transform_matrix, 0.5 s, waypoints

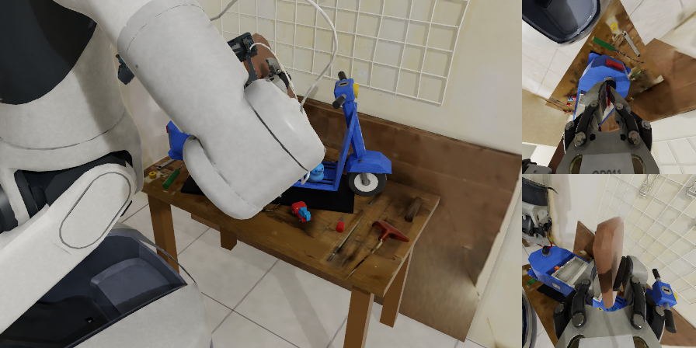R 381 -72 316, 57 82 0, 75 -52 41, 45. L 292 133 207, -4 0 -100, 46 89 -2, 4. Camera -219 -780 684, 54 64 -55, 76 -65 0
right matrix: -0.337 0.752 0.566 0.381 0.234 -0.515 0.824 -0.072 0.912 0.410 -0.002 0.316; gripper: 0.045
left matrix: -0.885 0.465 -0.036 0.292 0.465 0.885 -0.003 0.133 0.030 -0.019 -0.999 0.207; gripper: 0.004

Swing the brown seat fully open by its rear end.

right matrix: -0.076 0.816 0.573 0.424 0.047 -0.572 0.819 -0.122 0.996 0.089 0.006 0.331
left matrix: -0.883 0.467 -0.034 0.292 0.468 0.884 -0.003 0.133 0.029 -0.019 -0.999 0.207; gripper: 0.000
